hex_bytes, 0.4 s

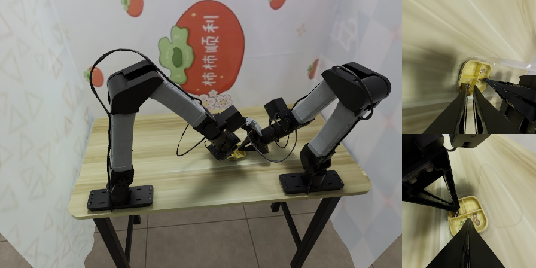R 149 697 716, -80 60 2, 7 6 100, 0. L 105 693 689, 37 85 38, 74 -52 43, 13. Camera 724, 0 66 75, 100 0 0

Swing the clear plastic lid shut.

8008008008058007FCFFF8378F15E36D87E87ACFFF
